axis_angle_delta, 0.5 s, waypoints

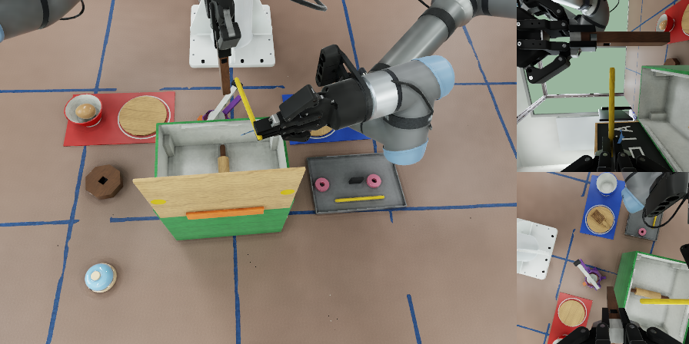R 415 -12 383, -1 -1 -100, 97 25 -1, 17. L 563 47 353, 27 -96 -6, 1 7 -100, 7. Camera 844 2 810, -41 7 -91, 6 100 4

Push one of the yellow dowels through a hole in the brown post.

right position: 0.0 0.0 0.0; gripper: 0.0
left position: -2.2 -1.7 0.6; rotation: -0.95 0.16 -0.28 4.2; gripper: 0.0
